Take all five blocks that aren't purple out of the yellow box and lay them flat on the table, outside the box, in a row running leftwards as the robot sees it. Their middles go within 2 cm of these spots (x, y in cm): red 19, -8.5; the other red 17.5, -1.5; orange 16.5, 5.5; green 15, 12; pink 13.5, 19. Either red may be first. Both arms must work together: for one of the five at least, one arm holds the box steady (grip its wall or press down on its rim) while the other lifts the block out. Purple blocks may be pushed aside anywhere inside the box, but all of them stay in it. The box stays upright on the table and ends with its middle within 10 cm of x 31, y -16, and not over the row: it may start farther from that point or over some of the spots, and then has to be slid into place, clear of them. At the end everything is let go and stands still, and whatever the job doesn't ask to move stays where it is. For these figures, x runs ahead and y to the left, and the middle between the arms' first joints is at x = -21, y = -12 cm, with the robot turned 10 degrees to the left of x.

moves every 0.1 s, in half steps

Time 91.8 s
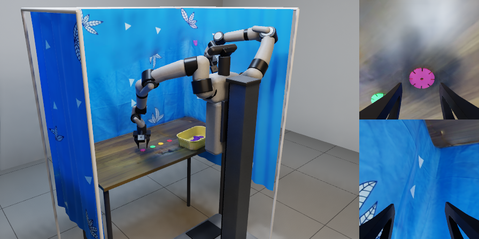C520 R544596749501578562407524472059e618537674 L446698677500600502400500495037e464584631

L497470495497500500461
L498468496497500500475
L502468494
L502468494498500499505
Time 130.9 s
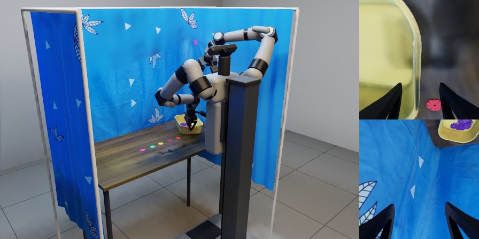C520 R544596749501578562407524472059e618537674 L518689731498599511523511403044e479612655

L474392466e455408479
L476402470e464414481
L481452485e483456489
L491490495
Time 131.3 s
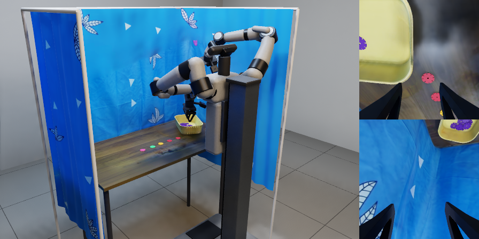C520 R544596749501578562407524472059e618537674 L515674726498599512522512403044e473600652

L496500499
hold
hold
hold
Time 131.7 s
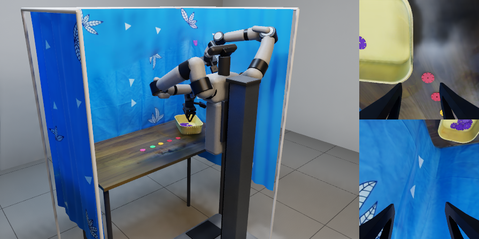C520 R544596749501578562407524472059e618537674 L515674726497599512522512403044e473600652

hold
hold
hold
hold
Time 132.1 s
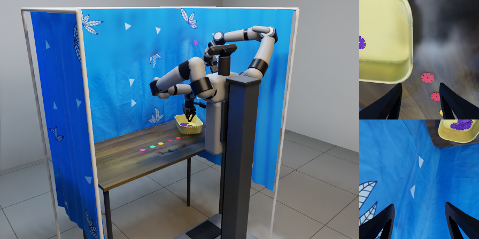C520 R544596749501578562407524472059e618537674 L515674726497599511522512403044e473600652

hold
hold
hold
hold
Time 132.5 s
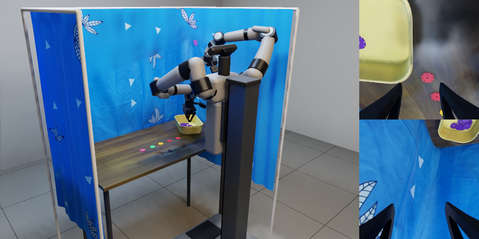C520 R544596749501578562407524472059e618537674 L515674726497599511522512403044e473600652

done
